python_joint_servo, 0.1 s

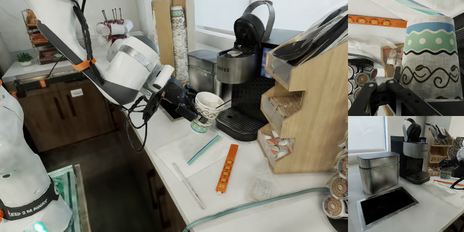R joints 3 -9 -2 -147 -101 154 131, 536 -26 147, 65 -41 -64, 59 80 9, 78. Camera 204 -545 500, 34 80 -50, 90 -43 -9
arm.servo_j([0.061, -0.151, -0.042, -2.573, -1.760, 2.689, 2.278])
arm.gripper.move(0.078)

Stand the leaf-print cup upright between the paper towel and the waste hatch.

arm.servo_j([0.170, -0.112, 0.113, -2.577, -1.781, 2.391, 2.432])
arm.gripper.move(0.077)
